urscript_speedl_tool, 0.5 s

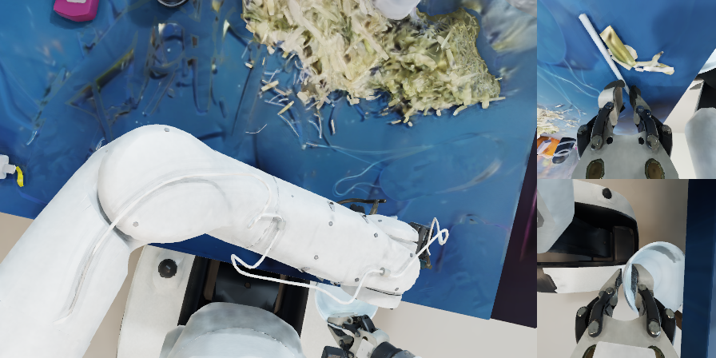R 161 914 -316, -59 75 30, 22 -20 95, 15. L 161 840 -122, 0 100 2, -27 2 -96, 8. Camera 855, 4 100 -4, 100 -4 0

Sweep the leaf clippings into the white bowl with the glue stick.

speedl(in_tool([0.000, 0.000, 0.000, 0.00, 0.00, 0.00]), a=5) # right
rq_move(255) # right
speedl(in_tool([0.005, 0.081, -0.001, -0.01, 0.00, 0.02]), a=5) # left
rq_move(237) # left
